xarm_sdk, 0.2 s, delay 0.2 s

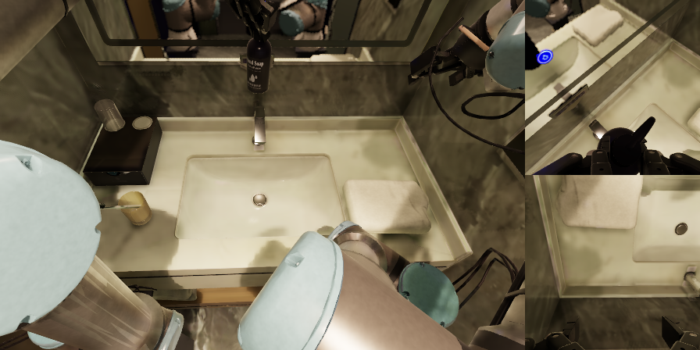R 379 -390 429, 49 2 -87, -1 100 2, 87. L 520 -30 461, 31 -30 -90, -71 -71 0, 28. Camera -111 -1 763, 60 -5 -80, -4 -100 3
right.set_servo_cartesian([378.9, -389.7, 428.8, 178.8, 29.5, -179.9])
right.set_gripper_position(844)
left.set_servo_cartesian([519.7, -29.7, 460.7, -179.8, -25.5, -45.2])
left.set_gripper_position(275)

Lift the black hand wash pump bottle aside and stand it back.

left.set_servo_cartesian([463.8, 31.5, 497.9, -179.7, -25.6, -45.3])
left.set_gripper_position(4)
